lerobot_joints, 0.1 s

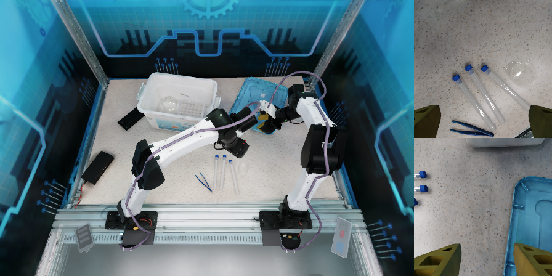R joints -5 109 84 -59 -43 -81, 383 -226 132, 15 68 -72, 98 -20 1, 40. L joints -60 120 120 -73 -5 -21, 245 -91 179, 23 -19 -95, -62 -78 1, 70. Camera -165 2 959, 50 0 -87, 0 -100 0
{"right_j1.pos": -5.4, "right_j2.pos": 108.6, "right_j3.pos": 84.0, "right_j4.pos": -59.1, "right_j5.pos": -43.3, "right_j6.pos": -80.8, "right_grip.pos": 43, "left_j1.pos": -60.0, "left_j2.pos": 119.9, "left_j3.pos": 119.7, "left_j4.pos": -73.2, "left_j5.pos": -5.3, "left_j6.pos": -20.8, "left_grip.pos": 75}

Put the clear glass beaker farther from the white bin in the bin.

{"right_j1.pos": -5.4, "right_j2.pos": 108.6, "right_j3.pos": 84.0, "right_j4.pos": -59.1, "right_j5.pos": -43.3, "right_j6.pos": -80.8, "right_grip.pos": 43, "left_j1.pos": -63.6, "left_j2.pos": 125.0, "left_j3.pos": 124.8, "left_j4.pos": -77.2, "left_j5.pos": -4.3, "left_j6.pos": -21.9, "left_grip.pos": 75}
